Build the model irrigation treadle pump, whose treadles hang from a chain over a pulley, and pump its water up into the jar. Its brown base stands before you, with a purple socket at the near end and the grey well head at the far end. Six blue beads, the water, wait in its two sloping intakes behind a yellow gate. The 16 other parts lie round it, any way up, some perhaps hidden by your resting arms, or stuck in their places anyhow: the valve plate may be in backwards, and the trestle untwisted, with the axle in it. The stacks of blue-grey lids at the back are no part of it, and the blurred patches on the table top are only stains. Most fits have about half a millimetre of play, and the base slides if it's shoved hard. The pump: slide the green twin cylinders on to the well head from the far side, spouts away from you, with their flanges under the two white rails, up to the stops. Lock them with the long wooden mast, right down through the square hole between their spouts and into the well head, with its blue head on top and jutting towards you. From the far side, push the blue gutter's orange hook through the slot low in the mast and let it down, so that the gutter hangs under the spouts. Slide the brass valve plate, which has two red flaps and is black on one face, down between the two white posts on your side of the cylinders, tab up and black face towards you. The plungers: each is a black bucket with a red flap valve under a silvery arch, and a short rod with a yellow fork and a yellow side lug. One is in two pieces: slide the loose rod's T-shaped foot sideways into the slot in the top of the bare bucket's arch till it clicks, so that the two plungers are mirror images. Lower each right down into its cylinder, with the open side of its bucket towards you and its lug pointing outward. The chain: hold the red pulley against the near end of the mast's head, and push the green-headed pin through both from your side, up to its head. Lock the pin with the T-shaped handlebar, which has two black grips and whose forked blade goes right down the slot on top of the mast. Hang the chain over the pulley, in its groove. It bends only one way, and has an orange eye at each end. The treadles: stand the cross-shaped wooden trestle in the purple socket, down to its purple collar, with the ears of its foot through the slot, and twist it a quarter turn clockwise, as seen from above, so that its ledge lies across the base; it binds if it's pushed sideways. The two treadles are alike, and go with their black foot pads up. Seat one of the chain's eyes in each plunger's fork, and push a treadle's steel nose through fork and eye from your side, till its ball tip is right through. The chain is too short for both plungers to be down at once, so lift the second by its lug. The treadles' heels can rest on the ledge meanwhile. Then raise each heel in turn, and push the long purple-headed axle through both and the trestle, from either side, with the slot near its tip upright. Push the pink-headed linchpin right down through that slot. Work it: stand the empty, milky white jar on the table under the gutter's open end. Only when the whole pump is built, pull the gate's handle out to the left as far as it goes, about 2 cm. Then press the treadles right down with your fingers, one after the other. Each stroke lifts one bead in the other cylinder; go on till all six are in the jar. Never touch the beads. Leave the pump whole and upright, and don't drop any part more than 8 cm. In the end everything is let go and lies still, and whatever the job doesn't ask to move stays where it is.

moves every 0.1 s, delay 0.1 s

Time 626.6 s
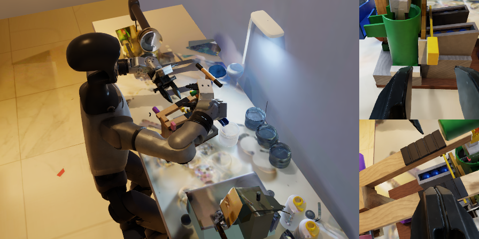C548 R508709452463566565593526526000e500674386 L497730481554531422418500443031e426714508

L508506487500501500495
L506506489
L506505490
L506504490
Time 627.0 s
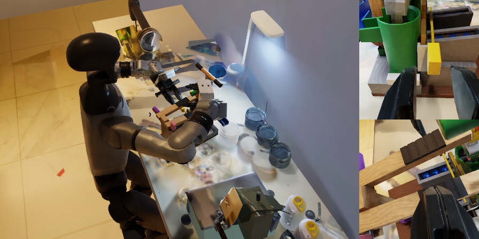C548 R508710452463567565593526526000e500674386 L499732477554530421417500444025e428716507

L504503492
L504502494
L504502494
L504502494
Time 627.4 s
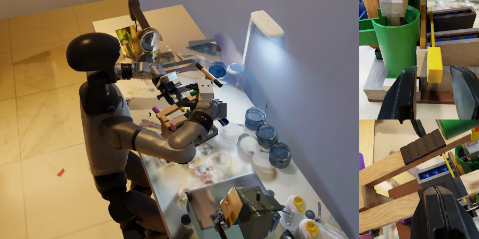C548 R508710452463567565593526526000e500674386 L501733475553531421417500444025e430717507

L503502494
L504502494
L503501494
L502501496500500500495
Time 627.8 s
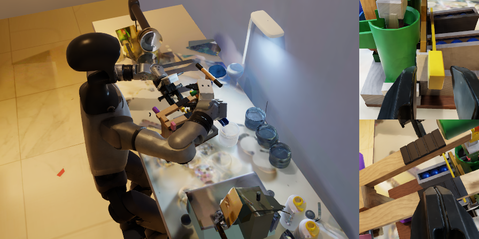C548 R508710452464567565593526526000e500674386 L502734474553531421417500444025e431718506

L501500497500500500495
L501500498500501500494
L501500498500501500494
L501500498500500500494
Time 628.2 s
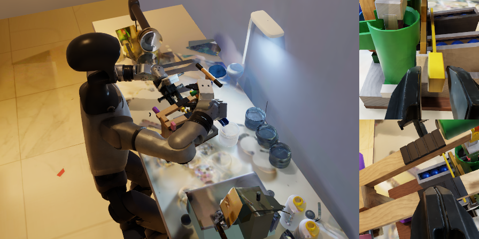C548 R508710452464567565593526526000e500674386 L502734473553531421417500444018e431718506

L501500499500500500494
L501500499500500500495
L501500499500500499495
L501500499500500499495
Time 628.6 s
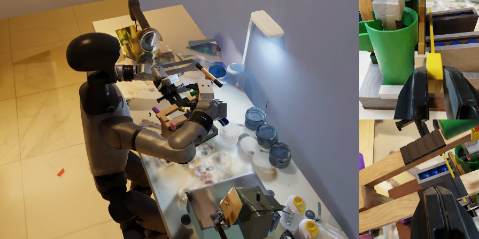C548 R508710452464567565593526526000e500674386 L502734473553531421417499444011e431718506

L501500499500500499495
L501500499500500500495
L501500499500500500507
hold
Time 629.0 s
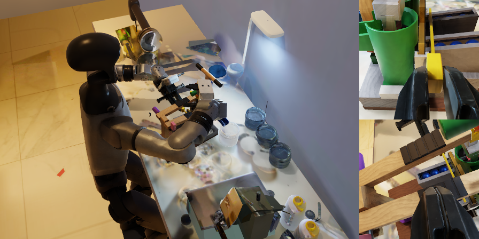C548 R508710452464567565593526526000e500674386 L502734473553531421417500444011e431718506

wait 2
L500500502
L498500504
L497500506
L496500508
L497500506
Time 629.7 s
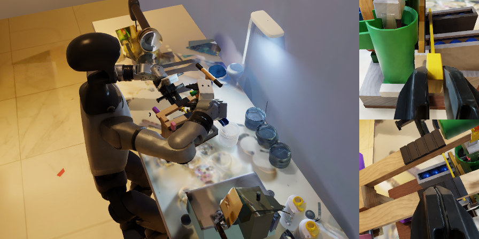C548 R508710452464567565593526526000e500674386 L501734474553531421417500444011e431718506

L497500506
L497500507
L497500507
L497500507
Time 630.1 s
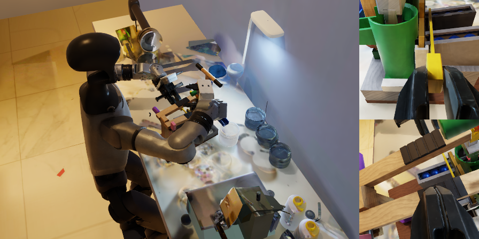C548 R508710452464567565593526526000e500674386 L500734475553531421417500445011e430718507

L496500507
L497500507
L498500505
L499500504
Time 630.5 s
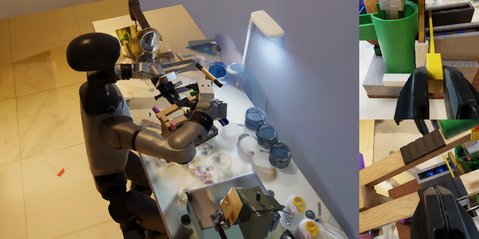C548 R508710452464567565593526526000e500674386 L499734476553531421417500445011e429717507

L499500503
L499500503
L499500503
L499500502
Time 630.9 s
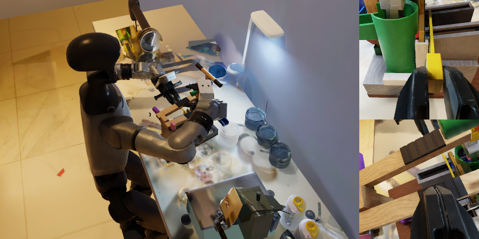C548 R508710452464567565593526526000e500674386 L499734477553531421417500445011e429717507

L500500502
L499500502
L499500503
L498500504
L497500505
L497500505
L498500504
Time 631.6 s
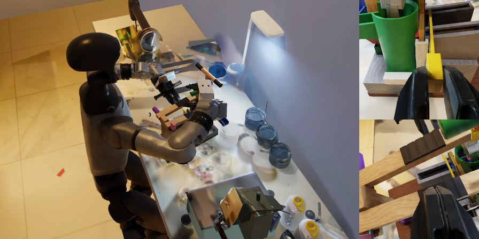C548 R508710452464567565593526526000e500674386 L499734477553530421417500444011e429717507

L498500504
L498500504
L498500504
L498500504
L498500504
L498500504
L498500504
R501507500 L498500504500499500518
R501514500 L498500504500499500518
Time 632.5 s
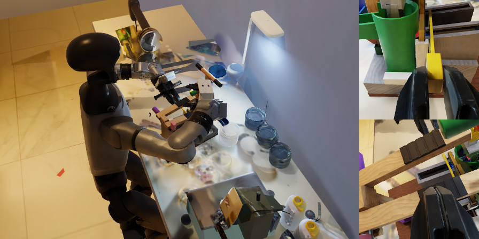C548 R508710452463567565593526526000e500674386 L499734477553530421417500444014e428717507

R501517501 L494496510500499500510
R500516502 L490493517
R499512502 L491482513501502500500
R499510502 L495473506501503500500
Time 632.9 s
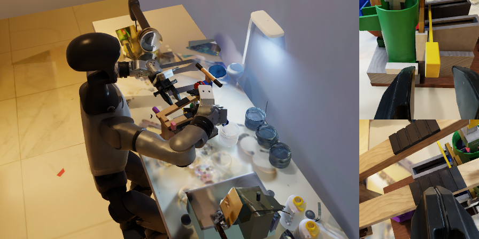C548 R509716451464566565593527525000e500677386 L497733481553532421417500444028e427715508

R498508502 L499465495503505502500
R498507502 L502461488503506502500
R498506501 L503465486503506502500
R498504501 L502468485504506503490
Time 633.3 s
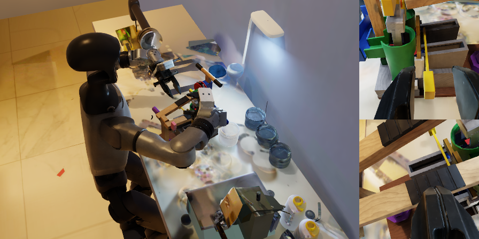C548 R509718452464566566593526525000e501678386 L497721479548536420414502450028e429708512

R498503501 L502467485506506504490
R498502501 L502468484506506505495
R498502501 L502470484508505505490
R498502501 L502471484511504505491
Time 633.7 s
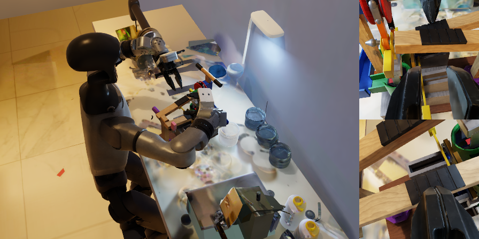C548 R509718452464566566593526525000e501678386 L499708473540544420410505457016e437700514

R498502501 L502476487511503505500
R498502500 L503487488513500504491
R499502500 L504493488516498502491
R499502500 L504505489517495499500
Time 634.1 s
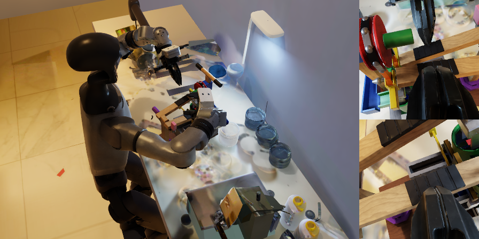C548 R509718452464566566593526526000e501678386 L500698467536557426408511463000e447692514

R499502500 L504517492515493496500
R499502500 L502516496508494498500
R499502500 L501512497504497497500
R499502499 L502511499502497497500
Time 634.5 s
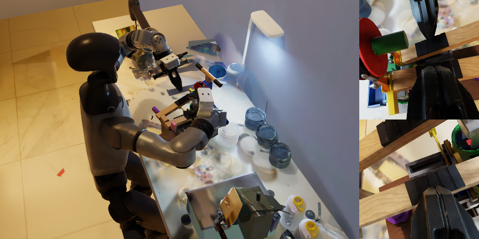C548 R509718452464566566593526526000e501678386 L501702464542567439410520461000e451689513

R499502499 L502510498502497497500
R499502500 L502507498501498497500
R499502500 L502505500501498498500
R499502499 L502504501
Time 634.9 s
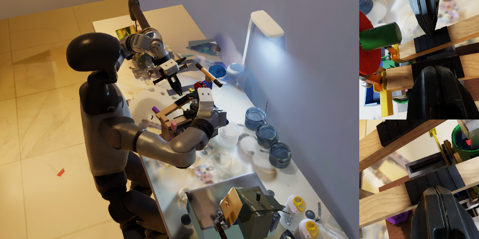C548 R509718452464566566593525526000e501678386 L501707463545568442412524459000e451692513

R499502499 L502503500
R499502499 L502504500
R499502499 L503504500
R499502500 L503504501
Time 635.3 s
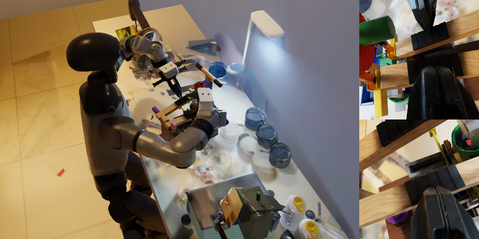C548 R509718452464566566593525526000e501678386 L500709463545568442412524459000e450693513

L503502501
L503500501
L503499502
L503499502
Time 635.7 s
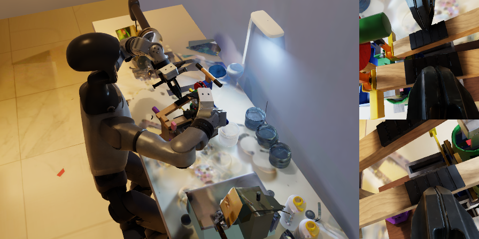C548 R509718452464566566593525526000e501678386 L500710463545568442412524459000e450694513

L503499502
L503498502
L503498502
L502499502
L503499502
R499496499 L502502502
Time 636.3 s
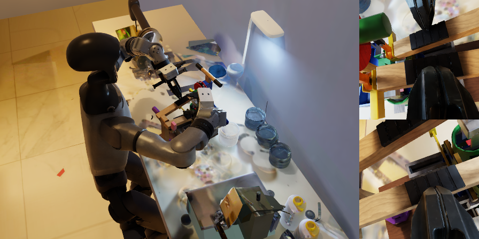C548 R509718452464566566593525526000e501678386 L500710462545568442412524459000e450694513

R499490499 L502506502
R499485500 L502509501
R499481500 L502509502
R499479501 L501509501
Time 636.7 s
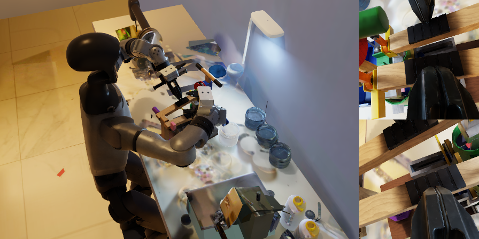C548 R509716452464568564593526525000e501677386 L501712463546567442412524459000e449695513

R499480501 L501508501
R500483502 L502506501
R501488502 L501506501
R501492502 L501506501
